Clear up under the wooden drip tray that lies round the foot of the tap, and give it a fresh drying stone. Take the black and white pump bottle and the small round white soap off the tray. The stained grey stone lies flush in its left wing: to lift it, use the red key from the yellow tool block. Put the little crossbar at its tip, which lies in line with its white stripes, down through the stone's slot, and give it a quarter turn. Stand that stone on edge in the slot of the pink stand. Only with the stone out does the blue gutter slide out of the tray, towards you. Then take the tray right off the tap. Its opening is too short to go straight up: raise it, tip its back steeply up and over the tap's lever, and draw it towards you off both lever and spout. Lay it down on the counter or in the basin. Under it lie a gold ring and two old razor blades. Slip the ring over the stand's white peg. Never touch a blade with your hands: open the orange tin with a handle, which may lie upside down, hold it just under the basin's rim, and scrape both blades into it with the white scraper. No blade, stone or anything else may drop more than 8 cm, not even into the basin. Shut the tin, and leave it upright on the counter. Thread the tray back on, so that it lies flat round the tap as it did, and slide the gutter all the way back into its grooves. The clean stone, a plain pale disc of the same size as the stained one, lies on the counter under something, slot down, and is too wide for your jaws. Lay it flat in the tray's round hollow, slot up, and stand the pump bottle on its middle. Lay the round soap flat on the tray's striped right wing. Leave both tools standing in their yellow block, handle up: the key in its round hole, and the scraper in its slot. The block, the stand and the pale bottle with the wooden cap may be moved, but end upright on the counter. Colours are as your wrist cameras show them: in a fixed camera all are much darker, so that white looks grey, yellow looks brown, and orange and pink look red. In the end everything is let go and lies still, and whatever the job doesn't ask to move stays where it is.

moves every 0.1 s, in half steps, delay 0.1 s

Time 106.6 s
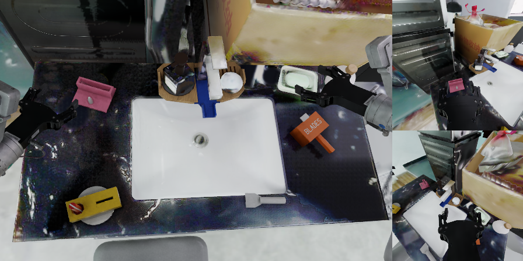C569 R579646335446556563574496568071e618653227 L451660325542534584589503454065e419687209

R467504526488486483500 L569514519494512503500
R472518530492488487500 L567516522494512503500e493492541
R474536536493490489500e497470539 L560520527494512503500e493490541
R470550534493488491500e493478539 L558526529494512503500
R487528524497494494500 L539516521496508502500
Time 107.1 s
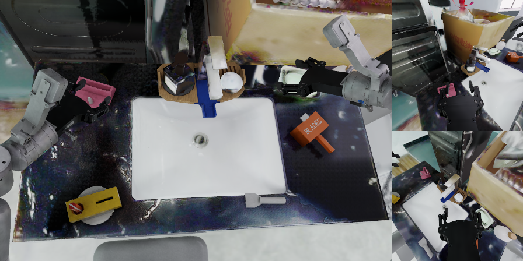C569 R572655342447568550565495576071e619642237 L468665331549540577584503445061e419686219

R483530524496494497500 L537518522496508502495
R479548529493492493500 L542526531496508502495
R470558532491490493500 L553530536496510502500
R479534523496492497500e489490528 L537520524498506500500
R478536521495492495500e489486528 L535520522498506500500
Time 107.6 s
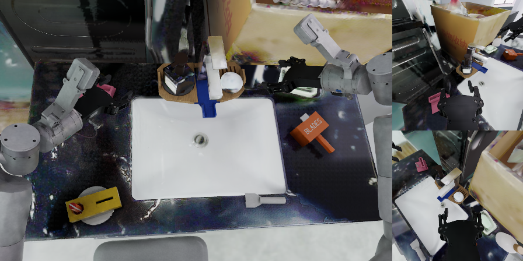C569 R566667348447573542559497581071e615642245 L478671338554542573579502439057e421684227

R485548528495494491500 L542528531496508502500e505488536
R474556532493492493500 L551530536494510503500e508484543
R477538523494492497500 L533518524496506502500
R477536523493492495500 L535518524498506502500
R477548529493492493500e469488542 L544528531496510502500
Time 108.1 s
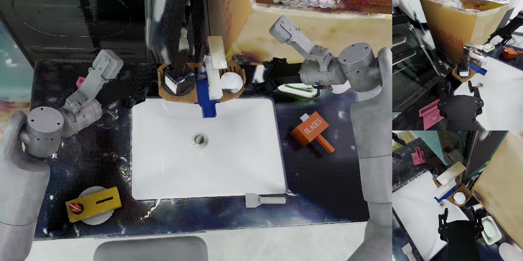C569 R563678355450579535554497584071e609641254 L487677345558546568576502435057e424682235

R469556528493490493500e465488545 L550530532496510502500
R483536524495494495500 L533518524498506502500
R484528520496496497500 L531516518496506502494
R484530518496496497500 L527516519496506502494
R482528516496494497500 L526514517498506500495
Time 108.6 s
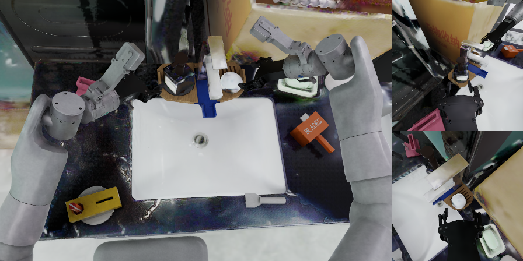C569 R559690360452583528549499587071e602639262 L497682351561549562571501429052e427679242

R486522514498496496500e481486523 L520512516
R489518511498496496500e486484518 L518510512
R497512510 L515508508498502502500
R493508509 L511508507
R493510507500498498500 L509506507500502500500
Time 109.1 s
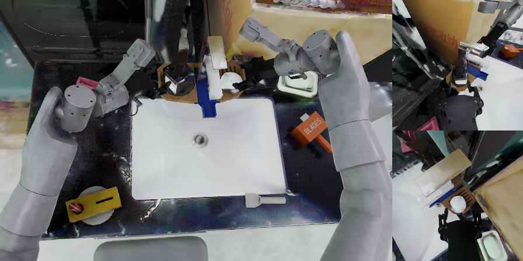C569 R556694362453585525547500588071e598638267 L501685353562550560569501428051e430678245

R495512507 L511508507
R495512505498498498500 L511506507498502500500
R497510504e491484511 L509504505e498490512
R496504502e497484508 L504502503
R504498503 L498504502
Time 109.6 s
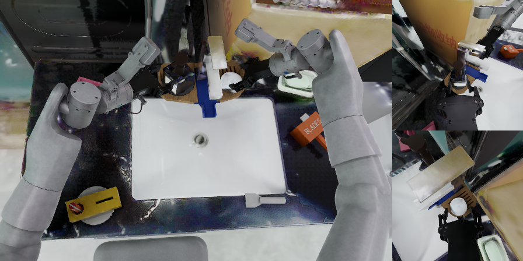C569 R555697363454586523545501589071e596637268 L503686354563550559568500427051e430677247

R502498504
hold
hold
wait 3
R490516501500498498500 L514506514
R482532502499496496500 L530512528500502500500
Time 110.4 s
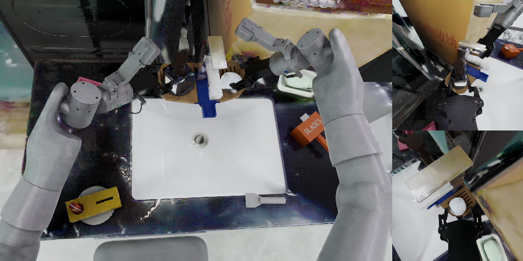C569 R555697364454586524545500589071e595636269 L503687356563550559569500427051e431676248

R480534503 L540512529
R486528500 L534508526
R492520499 L525506519
R494518501 L520502516
R494516501 L518502514e504484518
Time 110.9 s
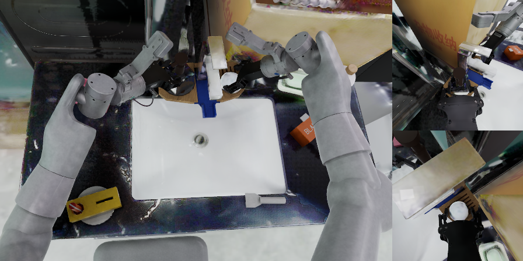C569 R551703365455586523544499590071e592638270 L510689362563550559568500427051e436673253

R494516501 L516500512e500484516
R498510498e497492504 L505500507
R498510498e499490504 L507500507
R502506502 L511500509
R500506502 L513498508
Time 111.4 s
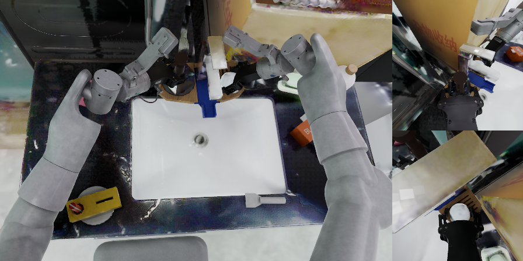C569 R550705365455587522544500590071e591637271 L513690364563550559568500427051e437670255

R496506502 L513498508
R496508501 L511500507e496488513
R498506500500500498460 L506500503500502500460e493490509
R500504498500500498460 L498500502500502502460
R500502498498500500460 L500500500500500500462
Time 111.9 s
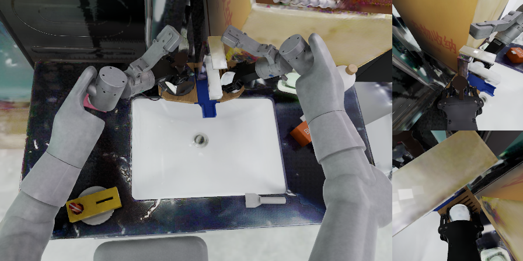C569 R550706366456587523544499590052e590638272 L515690366564550558567500426026e438669257

R500502498498500500460 L500498500500500500476
R502502498500500500460 L500498500500500500476
R502502498500500500460 L500498500500500500476
R502502498
R502504498
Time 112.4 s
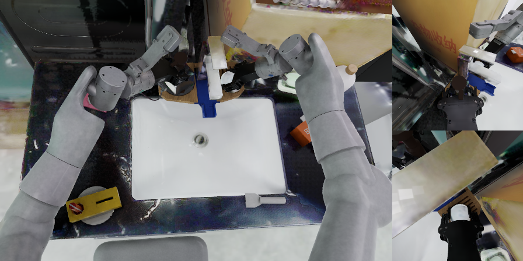C569 R549706366455587523544499590052e591637271 L515690366564550558567500426025e437668257

R502504498
R502504498
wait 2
R506476497 L498474496
R509450495 L495448495
R533438494502508500490 L469434496502496498490
R554440493502514500490 L445438495504492498490
R571462489502520500490 L431460497502490500490
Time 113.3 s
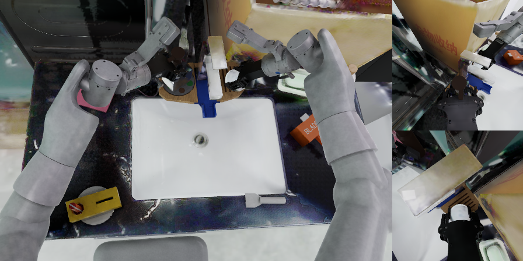C569 R555698363457587524548500588052e596635268 L509680364562551560570500428025e434668257

R573476489502522500490 L435474496502490500490
R575488484500524500490 L435478496502488500490
R553494489500516500490 L455484498500492498490
R553494487500516498490 L455486498500494498490
R563490486500520500490 L445486495502492500490
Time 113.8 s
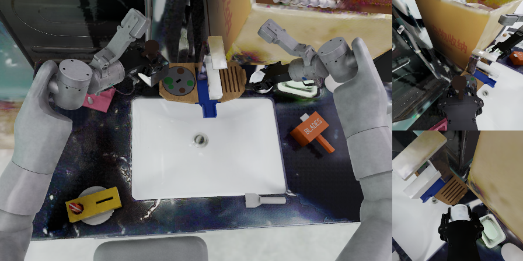C569 R570694360462587531563500578052e606634260 L495675363557551564575500434025e426670253

R577488484502524500490 L431486497502488500490
R555494489502518500490 L453490498500492500490
R551496488500516500490 L453492498500494500490e468496488
R561494486500520500490 L443492495502492498490e462498483
R577492484500524498490 L429494497502490500490
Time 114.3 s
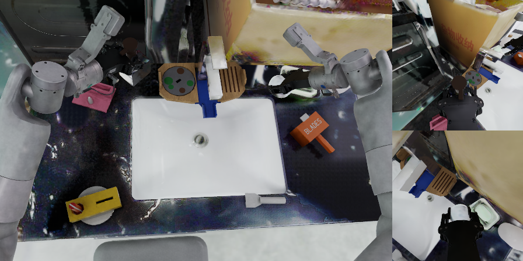C569 R586692357468587538576500565052e613634252 L479673362551551569580500440025e420670250

R555494487500518500490 L453496498500494500490
R553496487500518500490 L453494498500492500490
R563498486500522500490 L445496495502492500490
R575498484500524500490 L429498497502490500490
R553498487500516500490 L451498498502494500490
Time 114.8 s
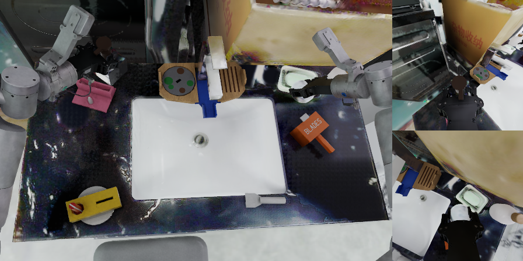C569 R602692354475587544587500550052e617633246 L464673362545551573585501447025e413670245

R553500487500518498490 L453496496502494498490
R563500488500522500490 L445496495500492498490
R575500484500524500490 L429496497500490500490
R555500487500518500490 L453496498502494500490
R555500487500518498490 L453496498502494500490
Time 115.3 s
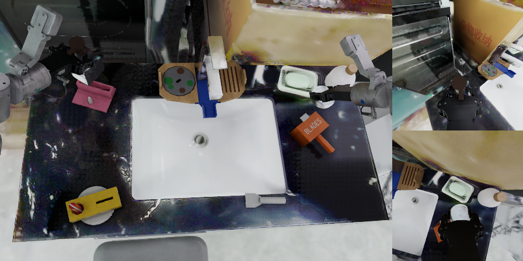C569 R617692351483587547594500534052e620633241 L451673361540551576588500453025e408670240

R563502486500522500490 L445496495502492500490e469490480
R575502484500526500490 L429496495502490500490e465488476
R555502487500518498490 L449498496500492500490
R549516488500514500490 L453500498500494500490
R553530487500516500490 L443504497500492500490
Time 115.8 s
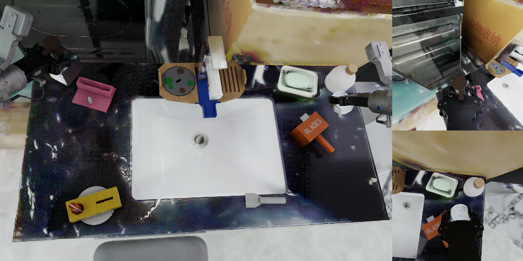C569 R630694348491586549598500518052e622633237 L438673360536551578591500458025e402669236

R564540484500520498490 L427504497502488500490
R543526489500512500490 L451502498502492498490
R529534490500508500490 L469528498500494500490
R524544495500506500490 L476554499500492500490
R521552491498506500490 L476566499500490500490
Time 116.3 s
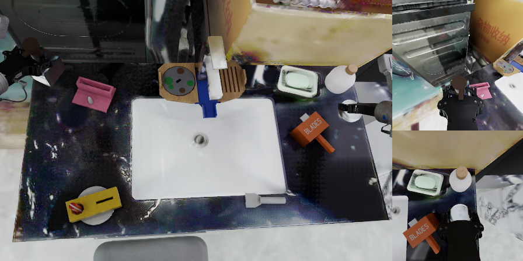C569 R642703346498586550600499507052e622635236 L426679359529551581594501466025e400669232

R510532497 L488540500
R502520500 L496530499e499504490
R498514502 L498530502500498498490e499504492
R498516500 L498536500
R498512500 L500528500
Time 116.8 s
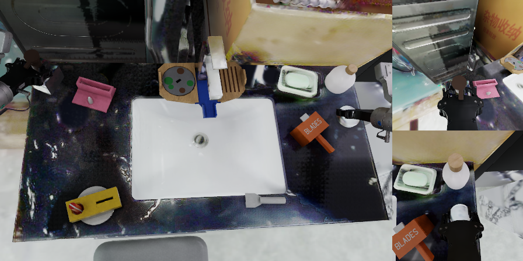C569 R643709345498587550600499505052e621637237 L424688359527551582595500469025e401672228

R498510500 L502522500502498500490
R498508502 L502518500
R498504502 L502512500
L500510502
L502512502
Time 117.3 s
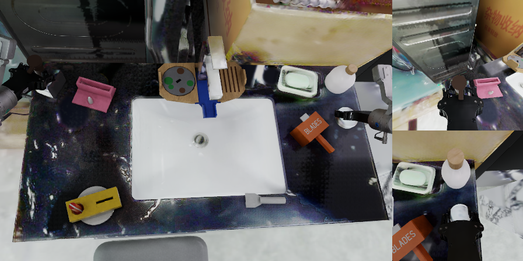C569 R643710345498587550600499505052e620638237 L424692359526551582595500470025e402673227

L502514502
L502514502
R498500502500500500516 L502508500
R498500502500500500516
R500500500500500500514
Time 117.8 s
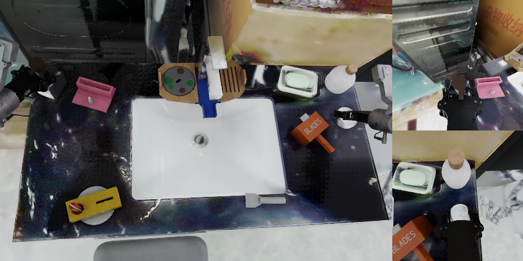C569 R643711345498587550600499505064e620638237 L424695359526551582595500470025e402674227

hold
hold
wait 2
L500500500500500500526
L500500500500500500526
L500500500500500500522
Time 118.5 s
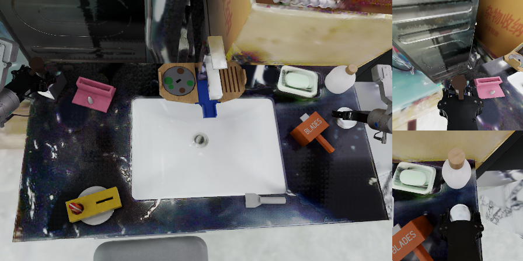C569 R643711345498587550600499505067e620638237 L424695359526550582595500469045e402674226

L500500500500500500506
hold
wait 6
R500472488 L493498479
R501444476 L487496457
R505454479 L485502464
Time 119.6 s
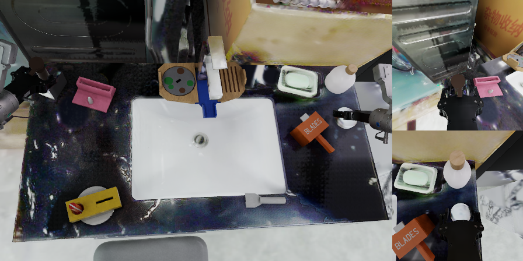C569 R642705343498587550600500505067e622635235 L423694355527550583595500469050e401674223

R489462475502496500500 L487502461
R466458468500490502500 L486498451
R478468471500492500500 L485502462
R465486476500488502500 L488502469
R442496475500482502500 L488498467
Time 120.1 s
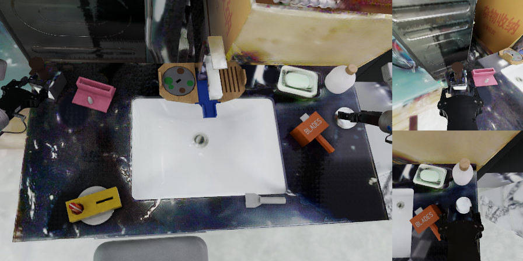C569 R637697338493586551599501512067e626629226 L421693346527550582595500469050e398674214

R432496470500478502500 L485500462
R457500477500486500500 L489502473
R457500479500486502500 L495504489
R440498475501482504500
R430498471501478504500
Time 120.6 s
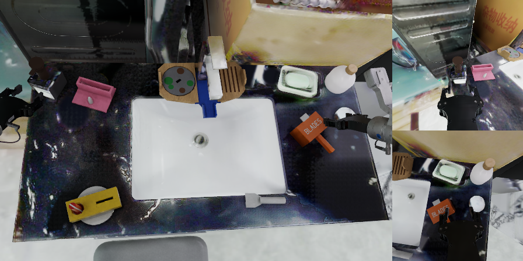C569 R622695332483585550596503527067e627624221 L419693341526550582595500470050e397673209

R455500479500486502500
R455500479500486502500
R440496475502482502500
R430496471501480504500
R455498479500486502500
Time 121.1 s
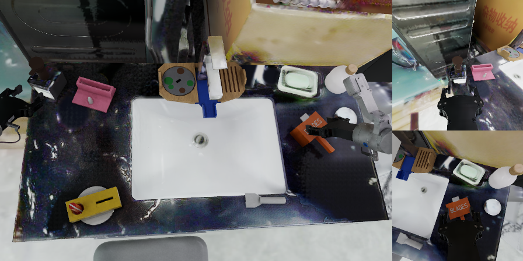C569 R607694327474584548591504542067e628620217 L419693341526550582595500470050e397673209

R455498479500486502500
R440498475500482502500
R430496471501478504500
R453498480501486504500
R455498479502486502500
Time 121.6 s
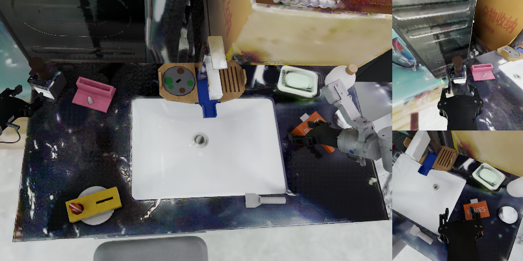C569 R594693322465582545584506554067e628617215 L419693341526550582595500469050e397673209

R440498475502482502500
R428496471501478504500
R453498482501486504500
R453496482502486502500
R441494477502482502500
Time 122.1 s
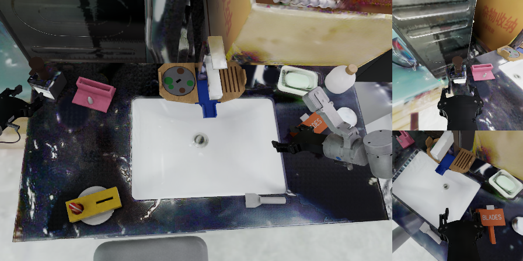C569 R581692316458581541575506566067e628616215 L419693341526550582595500469050e397673209

R428492473502478504500
R452494484501486504500
R449496482501486504500
R437496478502480504500
R424496473502476504500
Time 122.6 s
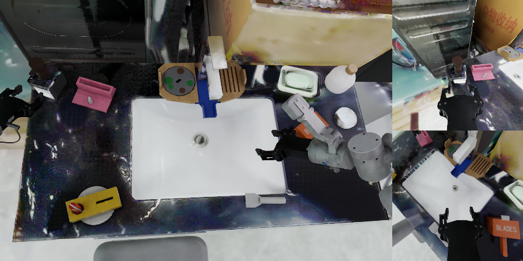C569 R567691311450579535564507577067e628617215 L419693341526550582595500469050e397673209

R449498482501486504500
R449498482501486504500
R437500478502482504500
R424500471502478504500
R449500480501486504500
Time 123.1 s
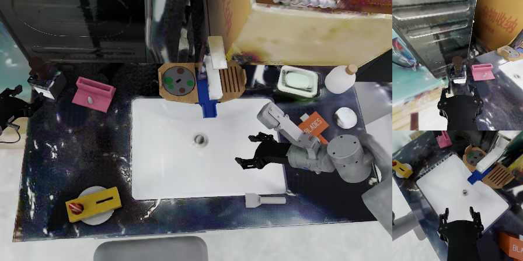C569 R552691305443577528551506586067e628621218 L419693341526550582595500469050e397673209

R449500480501486504500
R439504478502480504500
R424504471501476504500e493552523
R447502480501486504500e494542515
R446508475499486506500
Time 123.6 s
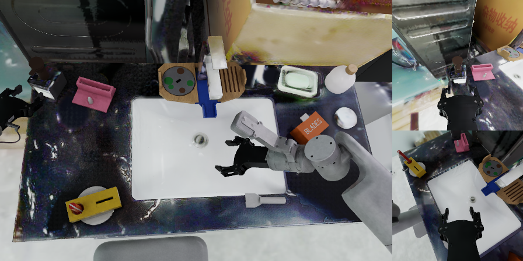C569 R539691301438575521538506592067e626629223 L419693341526550582595500469050e397673209

R438514470501482504500
R424506469501478506500
R447502480501486504500
R447500482501486504500
R439504478502482504500
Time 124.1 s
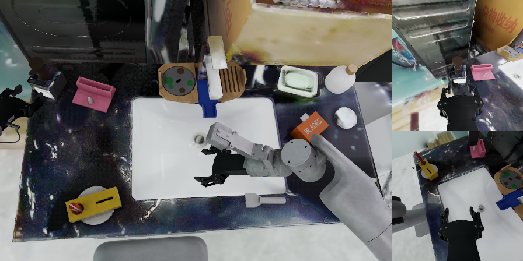C569 R526694295434574513525506597067e623638228 L419693341526550582595500469050e397673209

R424502471503478506500
R449500480501484504500
R449500480501484504500
R439504480502482504500
R426502473501478504500
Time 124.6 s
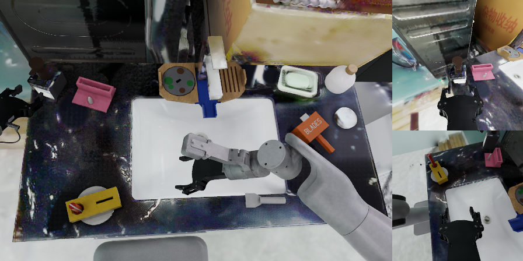C569 R511695289431572503509505600067e618646235 L419693341526550582595500469050e397673209

R449500482501486504500e473536524
R450500484502486504500e471536522
R438506476501482504500
R426504469501478506500
R451500482501486504500
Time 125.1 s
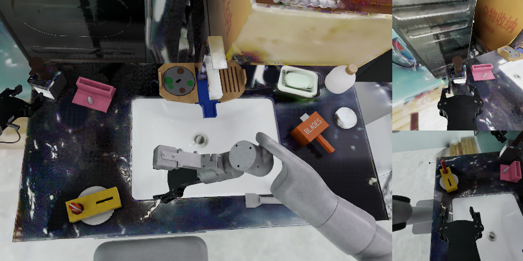C569 R497696284429570493493503600067e610654243 L419693341526550582595500469050e397673209

R449500482501486504500
R439504480502482504500
R430502473502480504500
R451498482502486504500
R460498485501488504500
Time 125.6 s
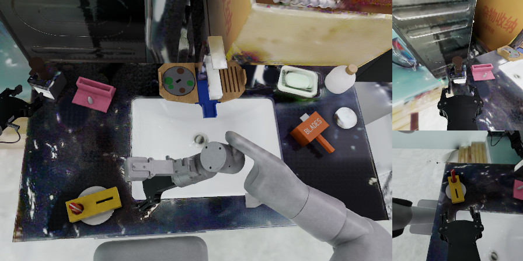C569 R484697279429568484480501598067e601659251 L419693341526550582595500469050e397673209

R462502487500488502500
R462500487502488502500
R468498490502490502500
R477500491500494502500
R481500492500494502500e480512504
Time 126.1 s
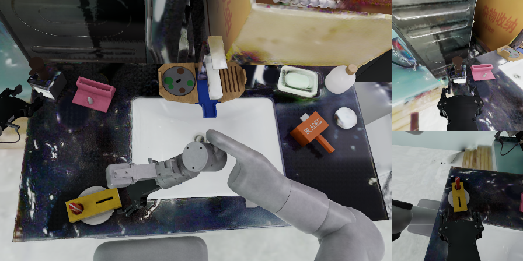C569 R476698276429568479472500596067e595661255 L419693341526550582595500469050e397673209

R483500494
R483500494500496502500
R485502494
R485502494500496500500
R487500496
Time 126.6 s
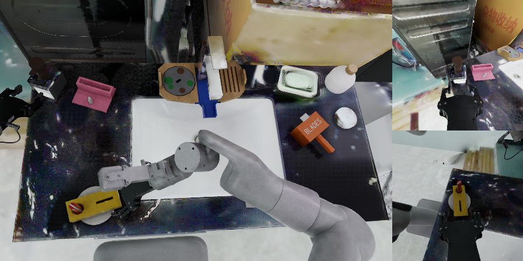C569 R473698275430567477469499595067e592662256 L419693341526550582595500469050e397673209

R494498499
hold
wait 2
R484516498
R471528498
R471526494
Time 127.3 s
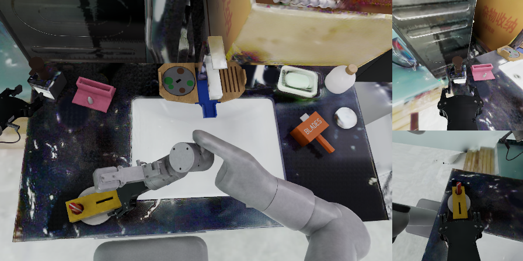C569 R470701275430568477468499595067e590663257 L419693341526550582595500469050e397673209

R477522493
R481520492
R483518492
R487512496
R489510495
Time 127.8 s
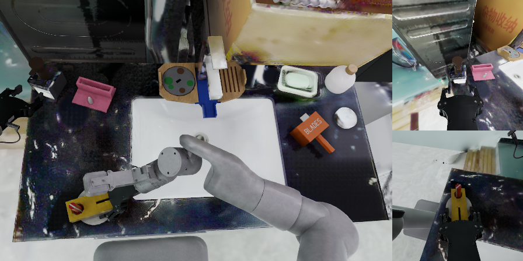C569 R465705274430568477468499595067e585666258 L419693341526550582595500469050e397673209

R489510495
R489510493
R489510495
R491510495
R494506497498498500460
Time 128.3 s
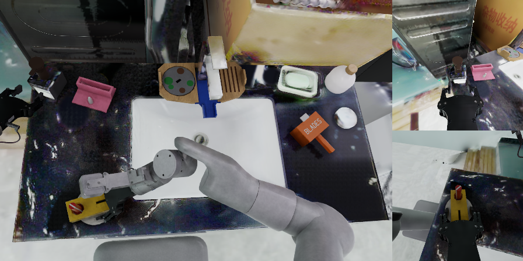C569 R463708273430568477468499595067e584667258 L419693341526550582595500469050e397673209

R498504496498498500460
R498500498500500502460
R498500498500500502460
R500500498500500500460
R500500498500500500460
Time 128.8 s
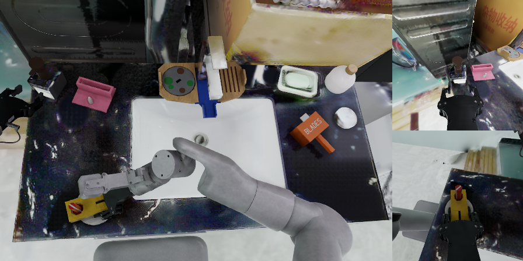C569 R463708273430567476468500595050e583667258 L419693341526550582595500469050e397673209

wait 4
R500480502
R501462508
R501468540500494502490
R502486566500490502490
R502494576502492500490
